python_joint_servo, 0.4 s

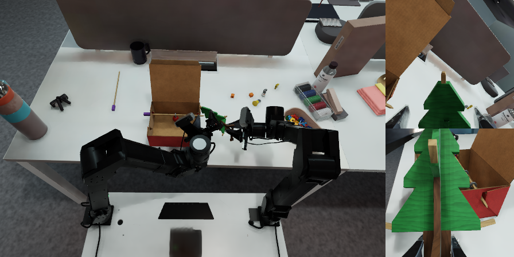R joints -3 92 42 -9 -72 -60, 305 -154 118, 21 95 -24, 98 -21 2, 22. L joints -70 104 54 50 -62 -45, 301 -61 205, 99 -13 -3, -7 -69 72, 55. Camera -182 -1 871, 54 -2 -84, 0 -100 3
right.servo_j([-0.057, 1.601, 0.738, -0.157, -1.265, -1.052])
right.gripper.move(0.022)
left.servo_j([-1.219, 1.809, 0.951, 0.878, -1.084, -0.784])
left.gripper.move(0.055)

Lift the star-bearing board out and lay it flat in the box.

right.gripper.move(0.009)
left.servo_j([-1.189, 1.835, 0.959, 0.927, -1.028, -0.754])
left.gripper.move(0.056)
